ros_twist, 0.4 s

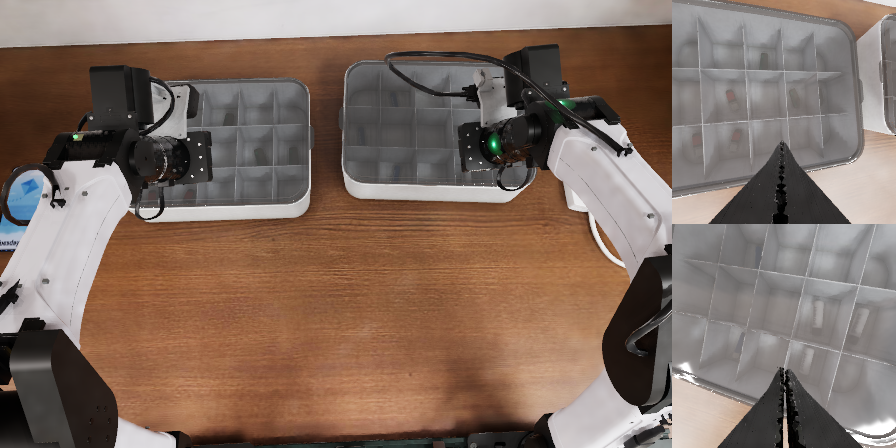R 439 -185 108, 38 22 -90, 15 -97 -18, 0. L 425 213 144, 46 -24 -86, -9 -97 22, 0. Camera 66 24 793, 36 0 -93, -4 -100 -1

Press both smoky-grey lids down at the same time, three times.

right_twist: {linear: {x: 0.001, y: -0.004, z: -0.001}, angular: {x: -0.02, y: 0.00, z: 0.00}}
right_gripper: {position: 0.000}
left_twist: {linear: {x: 0.000, y: 0.000, z: 0.000}, angular: {x: 0.00, y: -0.01, z: 0.00}}
left_gripper: {position: 0.000}
